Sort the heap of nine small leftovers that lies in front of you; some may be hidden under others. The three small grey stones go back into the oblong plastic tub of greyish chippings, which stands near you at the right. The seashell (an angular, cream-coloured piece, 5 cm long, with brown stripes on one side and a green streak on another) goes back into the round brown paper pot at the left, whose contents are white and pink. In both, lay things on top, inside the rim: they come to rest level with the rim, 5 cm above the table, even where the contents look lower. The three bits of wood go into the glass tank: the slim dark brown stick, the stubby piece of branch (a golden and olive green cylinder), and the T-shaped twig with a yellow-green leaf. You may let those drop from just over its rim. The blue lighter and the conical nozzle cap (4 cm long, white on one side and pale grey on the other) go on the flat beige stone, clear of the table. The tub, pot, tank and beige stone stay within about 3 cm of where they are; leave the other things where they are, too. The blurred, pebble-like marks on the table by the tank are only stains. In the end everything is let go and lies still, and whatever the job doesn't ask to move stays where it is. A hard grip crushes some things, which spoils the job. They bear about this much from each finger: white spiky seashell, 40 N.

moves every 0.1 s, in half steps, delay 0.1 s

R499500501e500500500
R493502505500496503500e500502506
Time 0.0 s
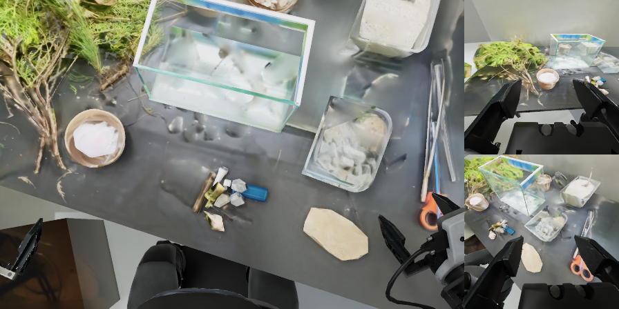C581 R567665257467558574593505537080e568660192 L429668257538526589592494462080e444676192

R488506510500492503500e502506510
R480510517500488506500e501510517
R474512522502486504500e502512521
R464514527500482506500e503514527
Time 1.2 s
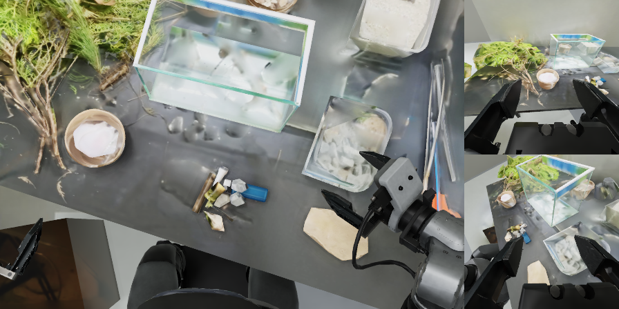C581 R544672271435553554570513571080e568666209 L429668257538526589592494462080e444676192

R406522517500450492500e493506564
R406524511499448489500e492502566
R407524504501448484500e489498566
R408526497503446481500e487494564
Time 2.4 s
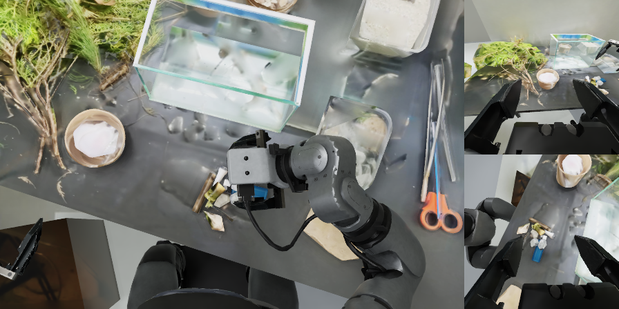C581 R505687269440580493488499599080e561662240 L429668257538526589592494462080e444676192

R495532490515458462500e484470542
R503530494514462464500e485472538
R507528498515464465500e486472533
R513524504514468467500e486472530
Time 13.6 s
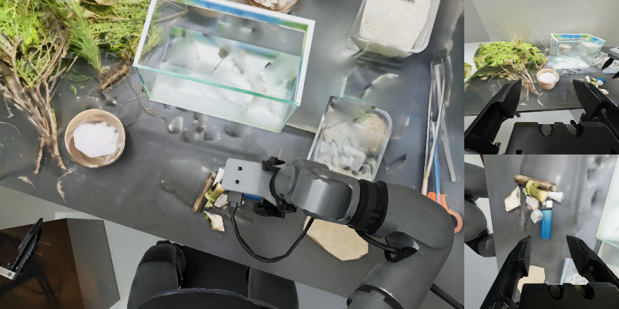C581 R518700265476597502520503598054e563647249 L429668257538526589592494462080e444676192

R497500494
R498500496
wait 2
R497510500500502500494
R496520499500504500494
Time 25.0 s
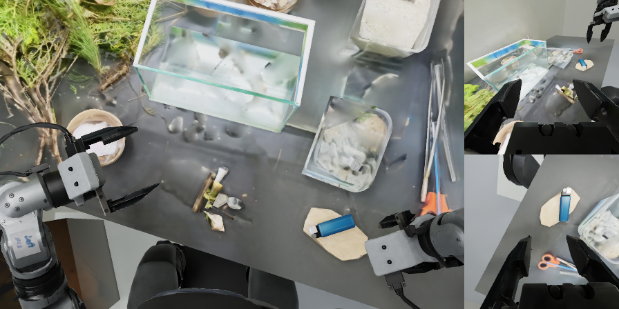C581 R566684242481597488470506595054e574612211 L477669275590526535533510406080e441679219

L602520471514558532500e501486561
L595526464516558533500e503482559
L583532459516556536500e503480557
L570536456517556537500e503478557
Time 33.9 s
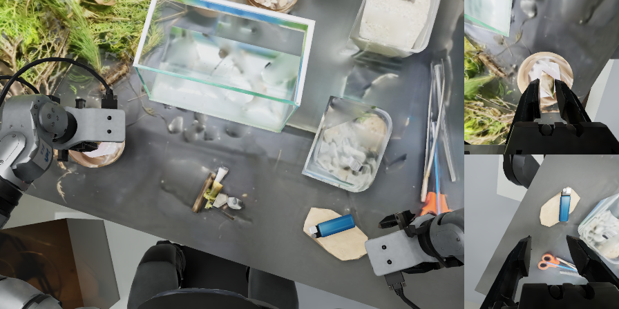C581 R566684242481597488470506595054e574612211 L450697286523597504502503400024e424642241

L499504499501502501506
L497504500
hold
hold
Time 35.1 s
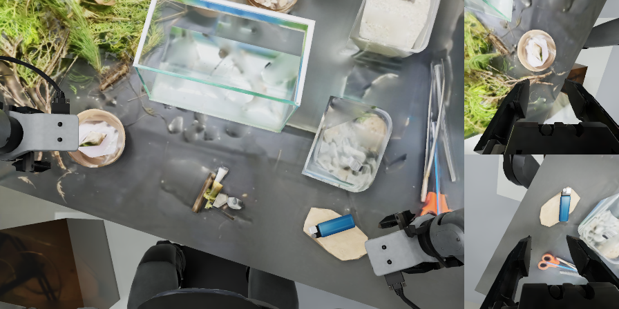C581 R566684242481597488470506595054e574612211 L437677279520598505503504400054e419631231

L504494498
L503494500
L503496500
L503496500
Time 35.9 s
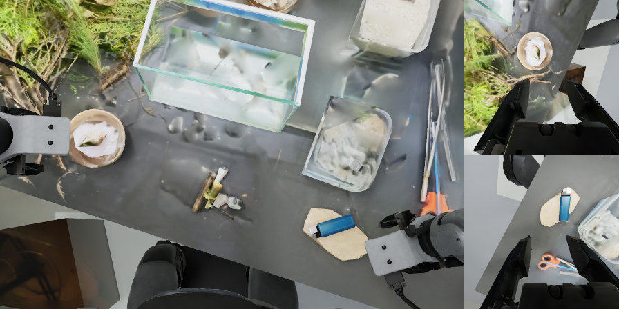C581 R566684243481597488470506595054e575612211 L437675279523597504501504400054e419630230

hold
R495502506501500501500e503502503
R481510518505502507500e506510511
R459520539506504514500e512522525
R435528554507506522500e519534539
R415534563507510528500e518542552
R400534566506512529500e513548560
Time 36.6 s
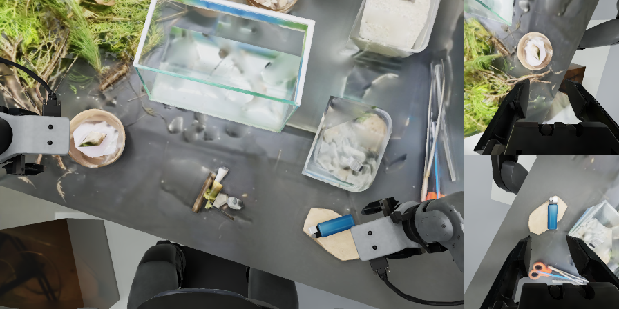C581 R560687248474596491470501595054e576615215 L437675279523597504501504400054e419630230

R388534560501514528500e507550569
R381530554498512526500e499550575
R379530541494508522500e488548578
R385528525491506516500e480546579
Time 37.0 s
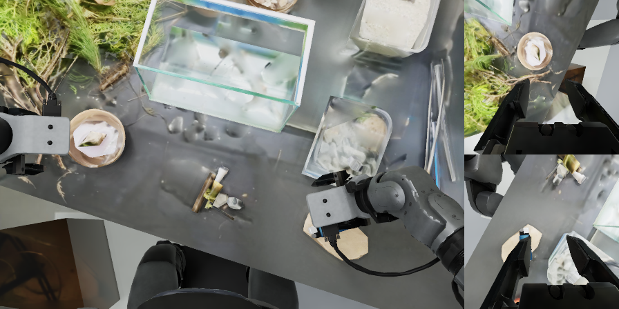C581 R538694260456590495476494597054e577625228 L437675279523597504501504400054e419630230

R394524512491502510500e472540572
R408518503490500505500e469532564
R423514495492498500500e469524555
R443510491493498499500e472516542
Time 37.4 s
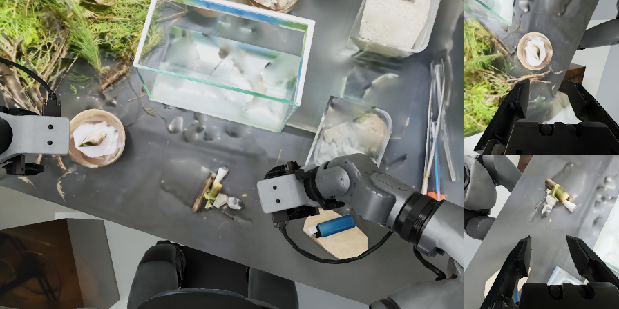C581 R521698262451587490477498597054e573632240 L437675279523597504501504400054e419630230

R464506492e481510526
R480500495e491504513
R489496498
R490494499
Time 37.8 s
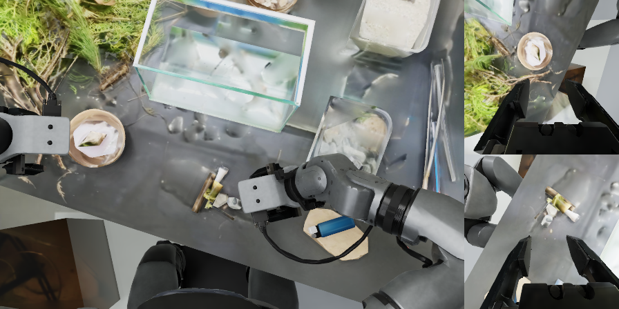C581 R516700261452587488478501597054e570634245 L437675279523597504501504400054e419630230

R490494499
R490492499
R492494500
R494496500
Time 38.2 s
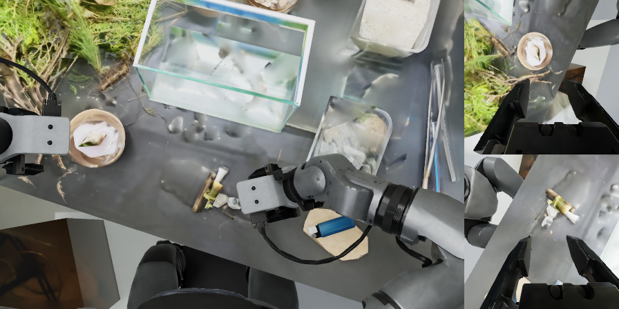C581 R515700261452587488477501597054e570634245 L437675279523597504501504400054e419630230

hold
hold
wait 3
R496506499500510500495
R490510496500522500495
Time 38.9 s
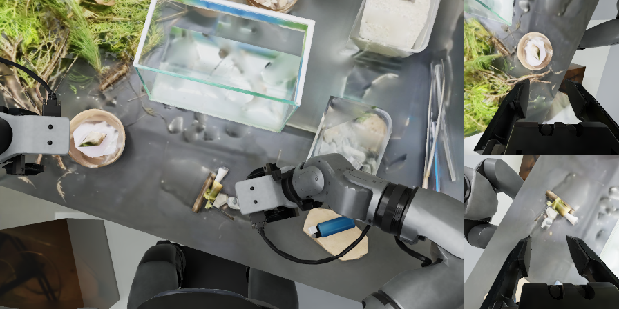C581 R514699261451587489477500597054e570634245 L437675279523597504501504400054e419630230

R487516491499530499490
R487518488497532500490
R488518489497532500490
R490518491497532500490
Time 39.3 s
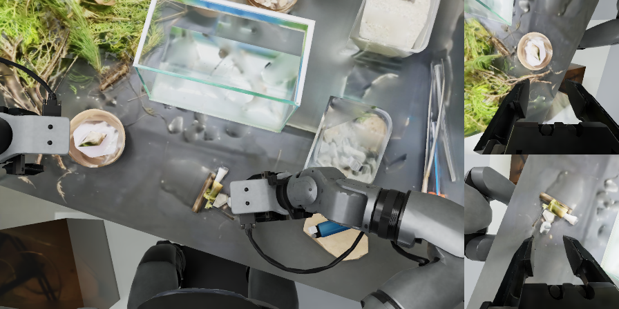C581 R512701261450587497493499600042e569636245 L437675279523597504501504400054e419630230

R488522492499522499492
R487526494499510499500
R484530496
R489532501
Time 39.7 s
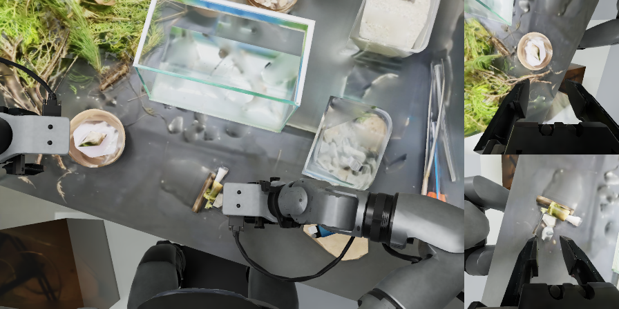C581 R509705260450586502504500600033e568639246 L437675279523597504501504400054e419630230

R493530499
R497526500
R499520499
R501514499
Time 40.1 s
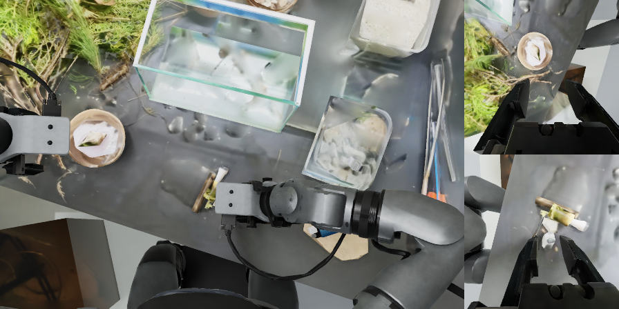C581 R507708260450586502505500600033e566643248 L437675279523597504501504400054e419630230

R503510497500500500495
R503508497500500500495
R501506496500500500490
R503504497499500499490
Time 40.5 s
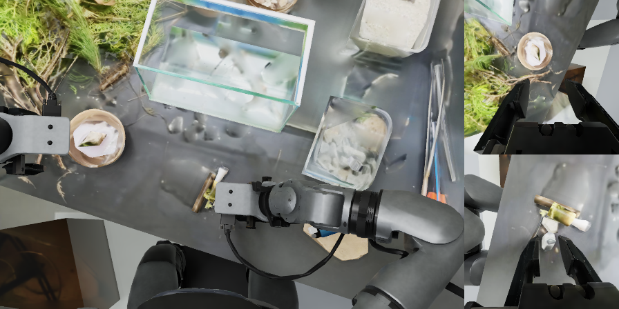C581 R507709260450587503506500600027e566644248 L437675279523597504501504400054e419630230

R501504496499500499490
R501504496499498499490
R503504497499500499491
R503504497499500499492
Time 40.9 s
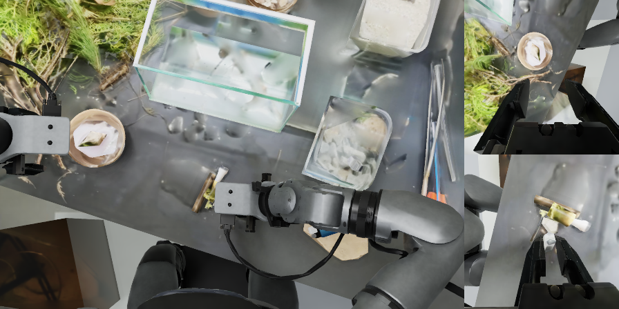C581 R506709260450586503506500600018e566644248 L437675279523597504501504400054e419630230

R503504497500500500495
R503502497500500500495
R503460497500500500505
R504416498
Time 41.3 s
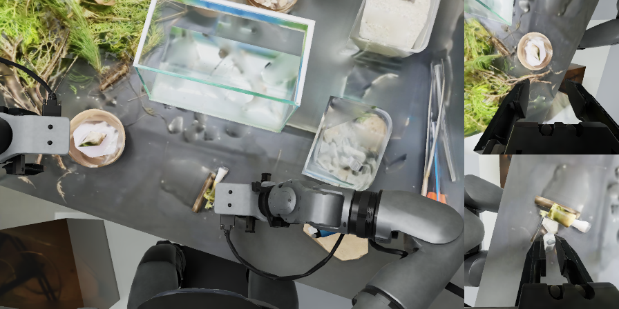C581 R506709260449586503505500600017e566644248 L437675279523597504501504400054e419630230

R526388513488500510505
R544388523477496525500
R536428522481498524500
R506458517495494517500
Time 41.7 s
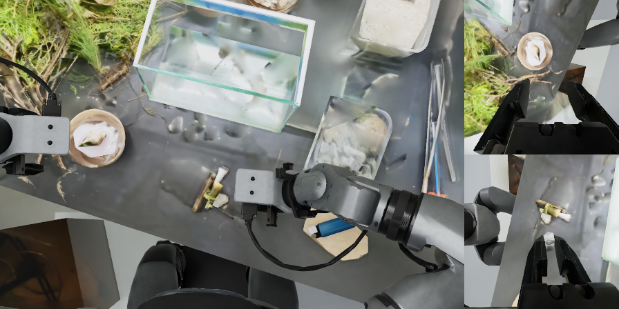C581 R514694262446584496507509599015e571633243 L437675279523597504501504400054e419630230

R493482507502496507500
R496490510
R496490510
R498490511
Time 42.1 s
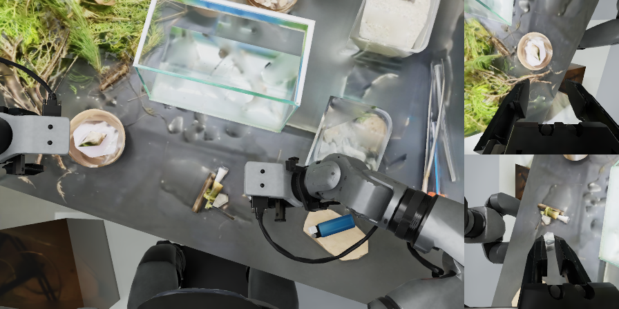C581 R514692262442581492504512599015e572631241 L437675279523597504501504400054e419630230

R499492507
R499496504
hold
hold
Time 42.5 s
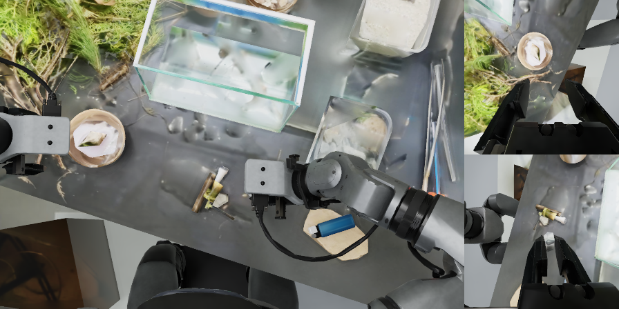C581 R514691263442581494504510599015e573631241 L437675279523597504501504400054e419630230

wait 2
R509502511501504499500e501500499
R539508538504514493500e504500493
R581514571506528484500e509500484
R630520594509544476500e513500477
R667516598509552470500e513498474
R689510586506556467500e514496472
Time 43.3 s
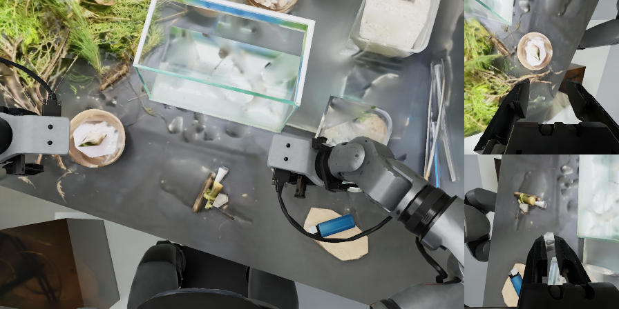C581 R528693275449586506523506597015e574631239 L437675279523597504501504400054e419630230

R690502565504554469500e512496475
R666496540503546473500e509496478
R619492521502532480500e506496484
R563494508499516489500e504498493
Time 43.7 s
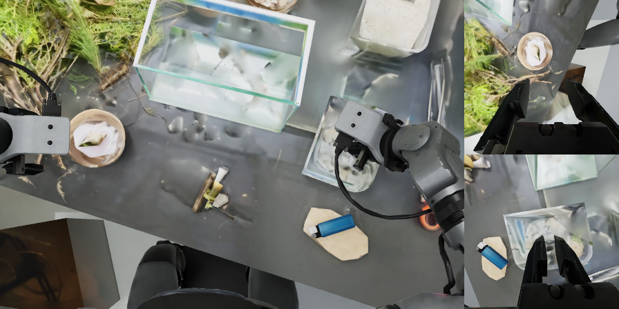C581 R554694285466592519548499588015e576630235 L437675279523597504501504400054e419630230

R528498502500506494500
R515500498
R511502497
R511502497
